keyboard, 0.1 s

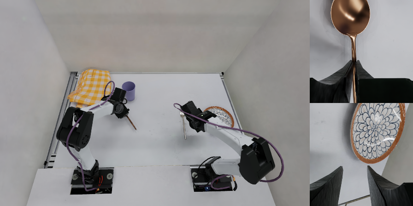R 289 836 444, 36 76 55, 73 -59 34, 36. L -162 911 547, 3 88 48, 78 -32 54, 7. Camera 950, 2 82 57, 100 -2 0

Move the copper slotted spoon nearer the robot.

R> x1 L> a1 r1 s6 e4 x7
